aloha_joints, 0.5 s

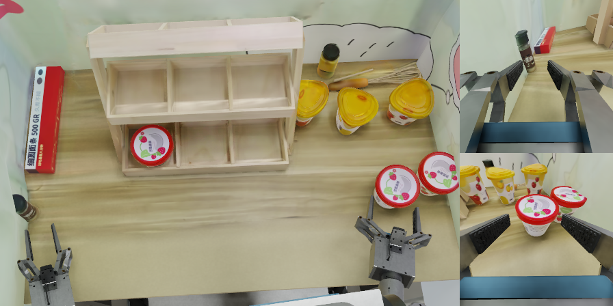R joints 61 -75 -118 -120 -57 60 71, 291 -367 91, 78 -36 -51, -40 -92 3, 93. L joints 126 108 72 95 -145 -15 -12, 341 436 60, 90 24 -36, 16 -96 -24, 49. Camera 59 40 1277, 32 -5 -95, -14 -99 0
[2.201, 1.893, 1.249, 1.664, -2.537, -0.269, -0.206, 0.53, 1.066, -1.310, -2.055, -2.099, -0.991, 1.044, 1.235, 0.99]

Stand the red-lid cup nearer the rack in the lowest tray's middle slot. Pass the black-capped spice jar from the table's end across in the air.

[2.181, 1.894, 1.214, 1.586, -2.614, -0.375, -0.242, 0.55, 1.036, -1.244, -2.109, -2.039, -1.124, 0.998, 1.419, 0.99]
